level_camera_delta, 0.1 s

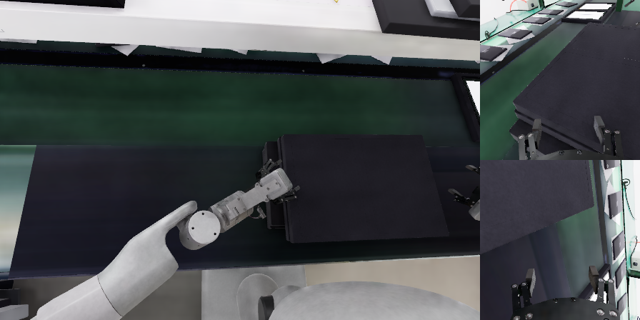R 675 602 179, -17 63 76, 14 -75 65, 71. L 174 588 172, 78 32 54, 55 7 -83, 70. Camera 753, 10 94 34, 99 -11 0

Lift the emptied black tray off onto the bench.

R498493505489512508500 L507501481486497489501
